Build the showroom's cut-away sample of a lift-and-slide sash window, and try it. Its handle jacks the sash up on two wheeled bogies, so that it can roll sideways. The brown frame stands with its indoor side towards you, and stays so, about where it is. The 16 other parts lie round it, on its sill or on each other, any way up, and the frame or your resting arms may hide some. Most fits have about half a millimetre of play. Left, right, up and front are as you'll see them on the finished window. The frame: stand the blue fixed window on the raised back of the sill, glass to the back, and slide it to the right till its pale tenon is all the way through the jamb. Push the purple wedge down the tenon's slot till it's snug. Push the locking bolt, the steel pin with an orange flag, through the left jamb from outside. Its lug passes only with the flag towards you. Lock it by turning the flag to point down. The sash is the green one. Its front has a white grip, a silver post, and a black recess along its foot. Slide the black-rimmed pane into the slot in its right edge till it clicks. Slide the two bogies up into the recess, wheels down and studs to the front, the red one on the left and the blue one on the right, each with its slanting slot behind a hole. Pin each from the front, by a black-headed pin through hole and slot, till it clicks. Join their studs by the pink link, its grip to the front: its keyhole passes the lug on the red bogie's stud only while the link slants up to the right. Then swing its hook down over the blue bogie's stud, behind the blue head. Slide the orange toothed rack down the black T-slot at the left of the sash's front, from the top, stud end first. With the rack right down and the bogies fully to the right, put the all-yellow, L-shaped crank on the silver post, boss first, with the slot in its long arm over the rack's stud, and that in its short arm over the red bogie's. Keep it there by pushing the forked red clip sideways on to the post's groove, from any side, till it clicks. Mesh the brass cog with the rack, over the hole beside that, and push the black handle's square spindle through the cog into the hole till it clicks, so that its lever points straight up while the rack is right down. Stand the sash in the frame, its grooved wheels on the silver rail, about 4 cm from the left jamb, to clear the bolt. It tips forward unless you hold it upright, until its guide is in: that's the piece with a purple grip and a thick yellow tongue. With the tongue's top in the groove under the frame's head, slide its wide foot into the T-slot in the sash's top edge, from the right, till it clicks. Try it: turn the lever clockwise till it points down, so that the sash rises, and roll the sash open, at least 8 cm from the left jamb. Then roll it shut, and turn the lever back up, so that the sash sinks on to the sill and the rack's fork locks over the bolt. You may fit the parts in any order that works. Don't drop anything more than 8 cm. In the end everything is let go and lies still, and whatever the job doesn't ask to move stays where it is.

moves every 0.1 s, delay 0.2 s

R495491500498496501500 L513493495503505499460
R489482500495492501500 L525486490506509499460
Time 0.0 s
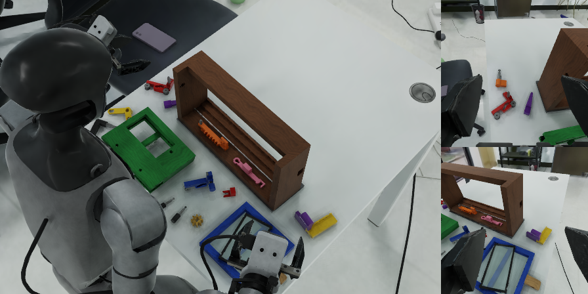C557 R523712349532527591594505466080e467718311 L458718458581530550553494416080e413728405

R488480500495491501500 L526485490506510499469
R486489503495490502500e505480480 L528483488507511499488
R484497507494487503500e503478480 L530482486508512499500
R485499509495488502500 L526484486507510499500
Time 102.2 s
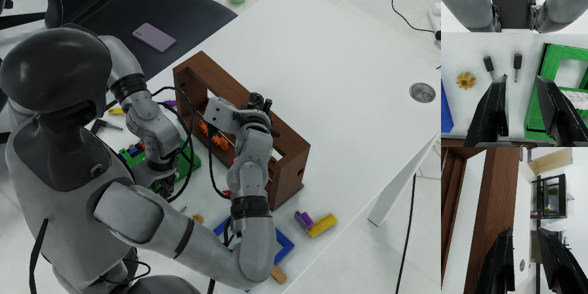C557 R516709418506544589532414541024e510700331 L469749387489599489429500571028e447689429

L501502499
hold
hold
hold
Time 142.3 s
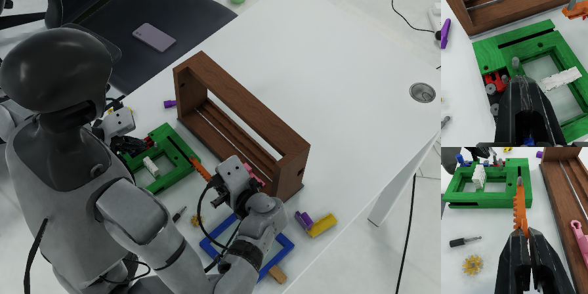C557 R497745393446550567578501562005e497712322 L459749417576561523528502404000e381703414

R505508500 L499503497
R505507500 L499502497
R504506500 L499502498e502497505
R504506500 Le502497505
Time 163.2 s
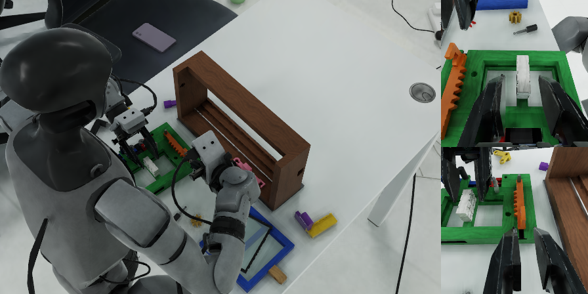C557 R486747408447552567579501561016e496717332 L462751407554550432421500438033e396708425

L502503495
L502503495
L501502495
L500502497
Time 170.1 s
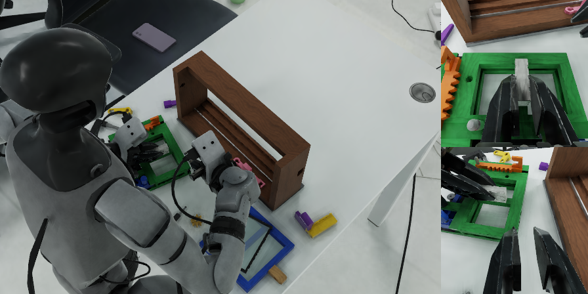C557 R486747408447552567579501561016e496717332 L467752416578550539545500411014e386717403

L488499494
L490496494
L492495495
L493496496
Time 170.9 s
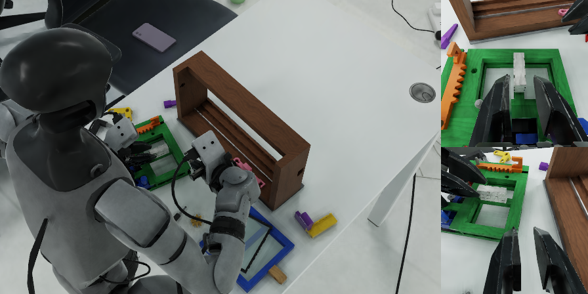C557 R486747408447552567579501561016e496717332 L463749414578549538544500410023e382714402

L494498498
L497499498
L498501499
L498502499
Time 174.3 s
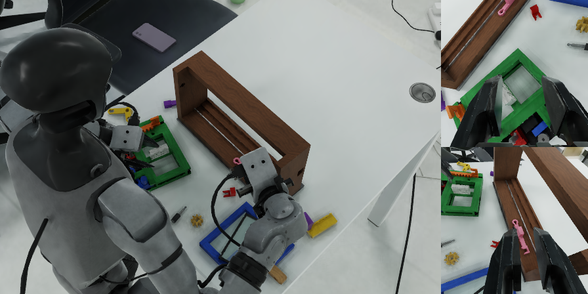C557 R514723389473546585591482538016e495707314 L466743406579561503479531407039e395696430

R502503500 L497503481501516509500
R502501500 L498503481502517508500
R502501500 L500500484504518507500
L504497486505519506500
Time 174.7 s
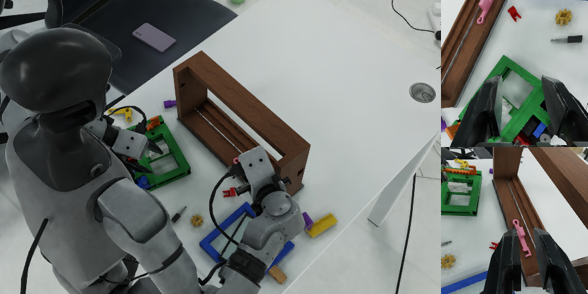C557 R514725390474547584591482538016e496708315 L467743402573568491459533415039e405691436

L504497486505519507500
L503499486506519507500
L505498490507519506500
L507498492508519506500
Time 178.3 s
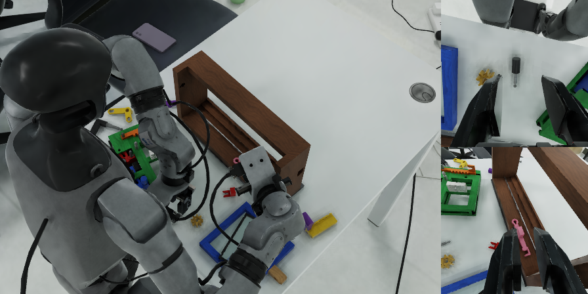C557 R514725390474547585591482538016e496708315 L476751380491599488417499556039e459678417

L502499500
hold
hold
hold
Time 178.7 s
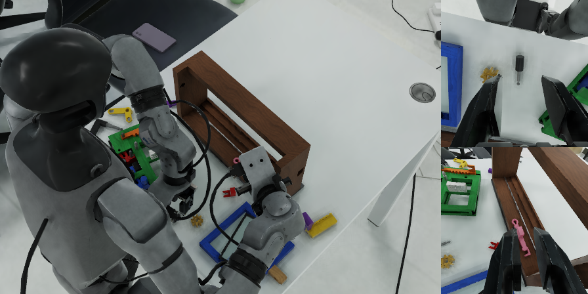C557 R514725390474547585591482538016e496708315 L477751380492599488417500556039e459677417

hold
L499508499
L498515498
L497518499
L499516500
L499514500
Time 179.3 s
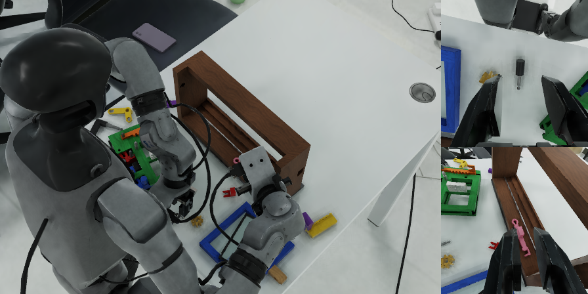C557 R514725390474547585591482538016e496708315 L476753379492599488417500556039e459679416

L499512500
L499509501
L499509500
L499510499
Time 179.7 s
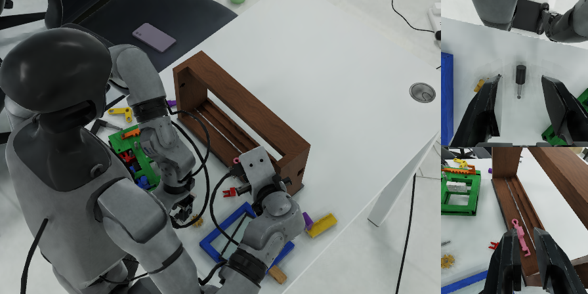C557 R514725390474547585591482538016e496708315 L476758379492599488417500556039e460682415

L499508499
L499506500
L498505500
L498504499
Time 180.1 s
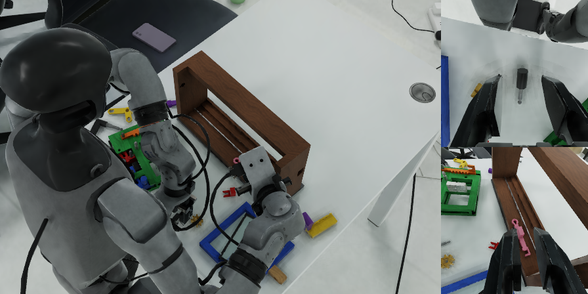C557 R514725390474547585591482538016e496708315 L476760379492599488417500555039e460684415

L498502499
L498502499500500500460
L498502499500500500460
L498502500500500501476
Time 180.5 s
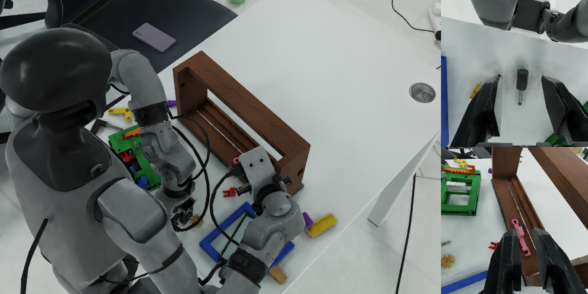C557 R514725390474547585591482538016e496708315 L476761379493599488417500555032e460685415

L498501500500501501491
L498501500500501501491
L498501500500501500491
hold
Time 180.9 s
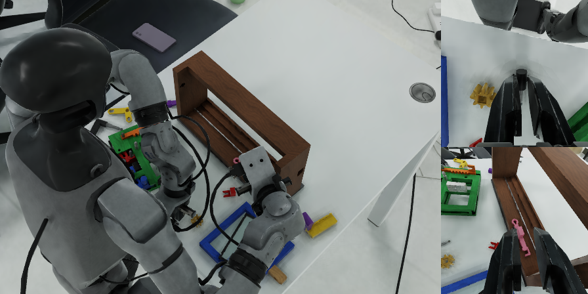C557 R514725390474547585591482538016e496708315 L476761379493599488417500555010e460685415

hold
hold
hold
hold
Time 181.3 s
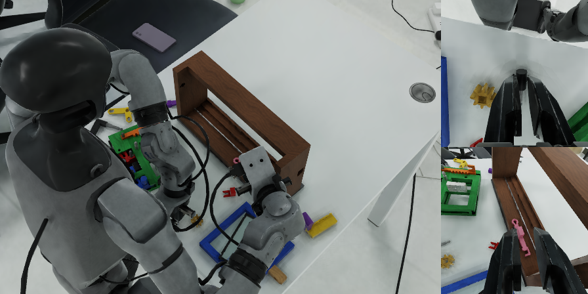C557 R514725390474547585591482538016e496708315 L476761379493599488417501556010e460684415

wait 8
L499490500
L499479500
L500479492494499501490
L501485483488498500490
L501490479484498500490
L502490479483498499490
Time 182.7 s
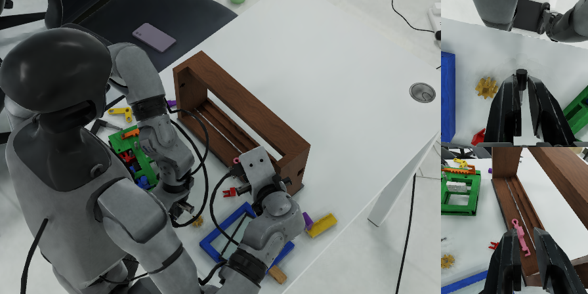C557 R514725390474547585591482538016e496708315 L476756378492599485417502556010e459682416

L503489479483498499490
L504488480483498498490
L505486481483498498490
L505485482483498497490
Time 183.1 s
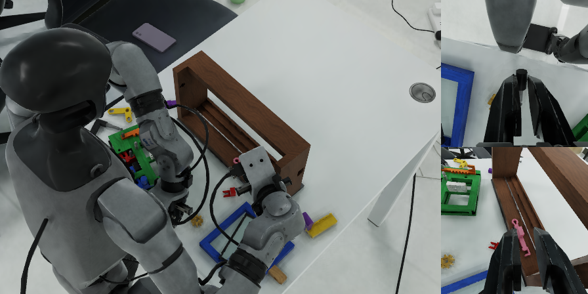C557 R514725390474547585591482538016e496708315 L475754372492594467416511553010e457684420

L506484483483498497490
L506483484483497497490
L507480484481497496490e486513510
L508478485479496495490e485514510
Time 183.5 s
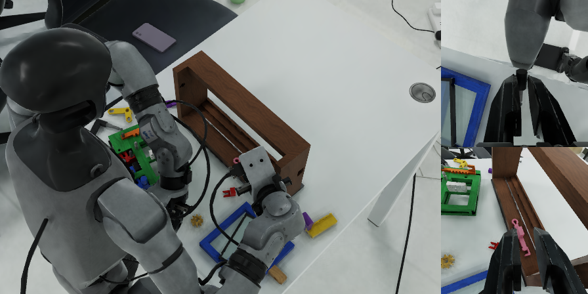C557 R514725390474547585591482538016e496708315 L475751366494586449415522547010e454687423

L509476487479496493490
L509474489479495493490
L509472491478494493490
L509472493478494492490
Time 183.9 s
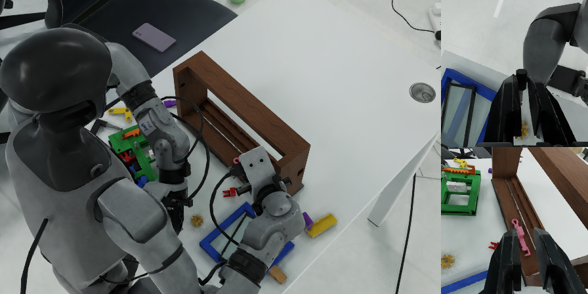C557 R514725390474547585591482538016e496708315 L476745361499571430413534535010e448692427

L508471497478493491490
L507471500479493491490
L506471503479492490490
L506471504480492490490e477515504
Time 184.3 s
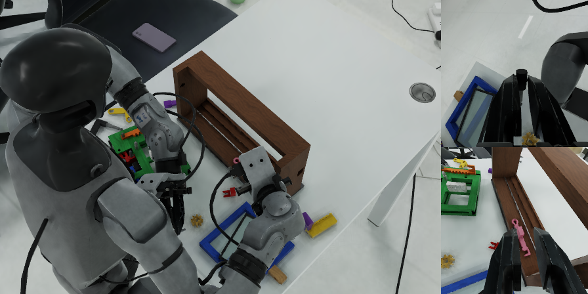C557 R514725390474547585591482538016e496708315 L478738360510551415413546517010e442697430

L505472508481490490490
L505472510481490490490
L503473513482489489490
L501474514482489489490
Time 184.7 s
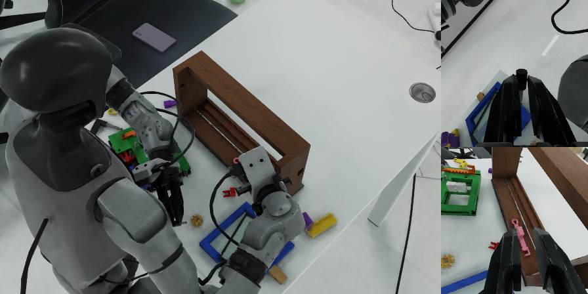C557 R514725390474547585591482538016e496708315 L479731362524528407416554494010e433702432

L499476517483487490490
L498477518483487491490
L498481515487489492490
L499484510490492494490
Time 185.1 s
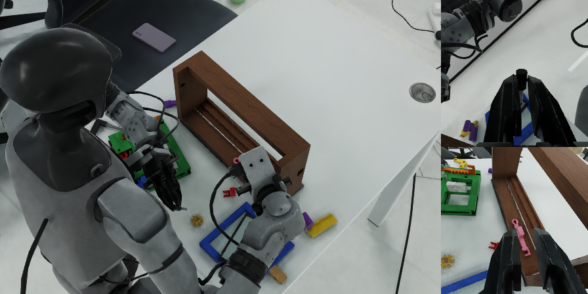C557 R514725390474547585591482538016e496708315 L479724367541506409424558470010e425705432

L500488508493494495490
L499490508494494496490
L499491508494494496490
L499492507495495497490
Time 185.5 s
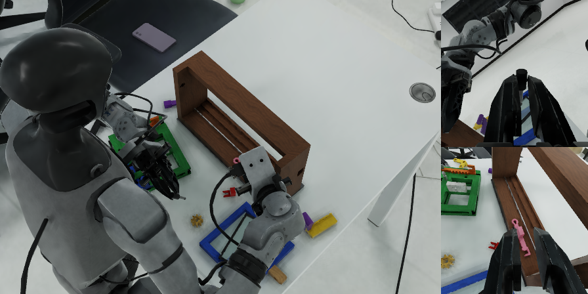C557 R514725390474547585591482538016e496708315 L479721371550493414431557456010e420707432

L499492504496498498490
L500494503
L500495501
L501496501
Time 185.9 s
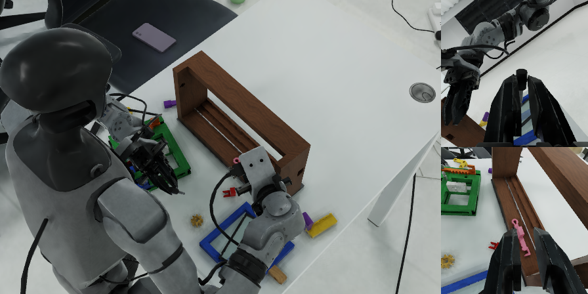C557 R514725390474547585591482538016e496708315 L478720373554489416434557450010e418707431

L501496501
L501496501
L501496501
L500497500
L500498500
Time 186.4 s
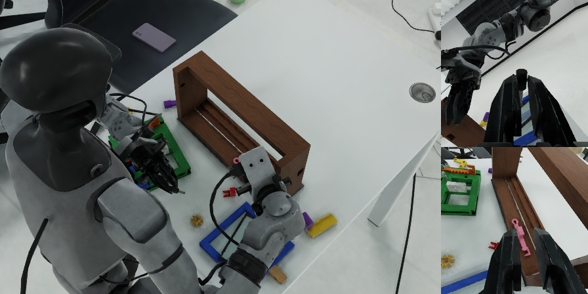C557 R514725390474547585591482538016e496708315 L479719373554488417434556449010e418707431

hold
L498497508495494498490
L496494516491488497490
L493495522489484496490
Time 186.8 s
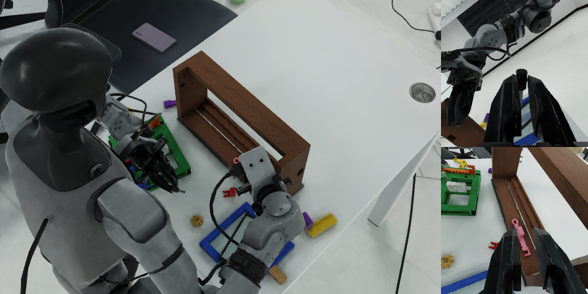C557 R514725390474547585591482538016e496708315 L479718373555486417435555448010e417708431

L493495523489483496490
L492496523488482497490
L493498524489482498490
L492501524490482499490
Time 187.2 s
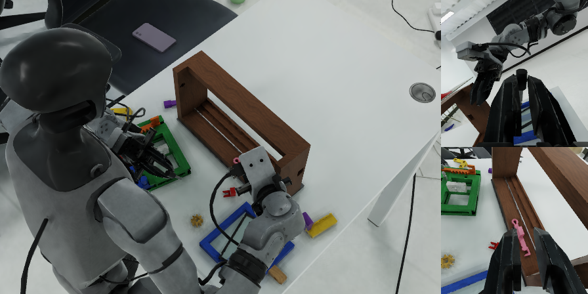C557 R514725390474547585591482538016e496708315 L477717381569474433449548429010e410709429

L491503524490482500490
L489506524490481501490
L488507524490481502490
L486509523491481503490
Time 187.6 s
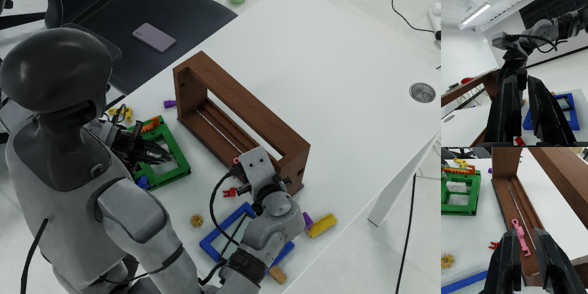C557 R514725390474547585591482538016e496708315 L475717390583466456468536412010e402711426

L485511523491481504490
L483512522491482504490
L482513521491482505490
L480516520492482506490e481499483
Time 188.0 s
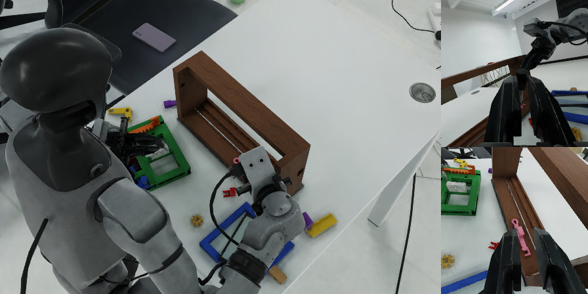C557 R514725390474547585591482538016e496708315 L471720400592466482490524403010e395711422

L479517519492482507490e481499483
L477517518492482507490
L476518517492483507490
L474520514491483508490
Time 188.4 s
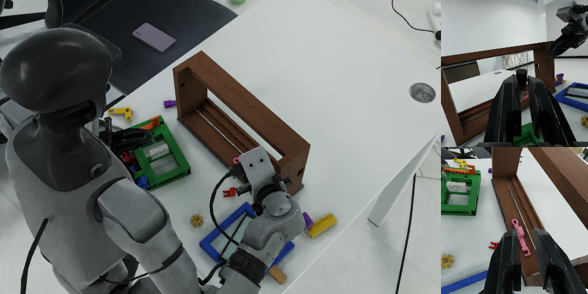C557 R514725390474547585591482538016e496708315 L464725409596472509513513402010e389710417

L473520512491484508490
L472520509492485508490
L471520508492485508490
L472519505492486508490
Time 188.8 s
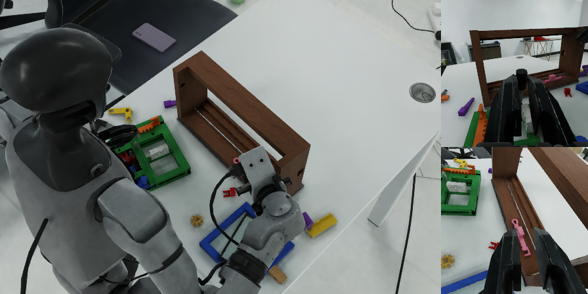C557 R514725390474547585591482538016e496708315 L456730416593482533534505406010e385709413

L475517501493489508490
L479514499494491507490
L486510497495495505490
L492512495497499503490
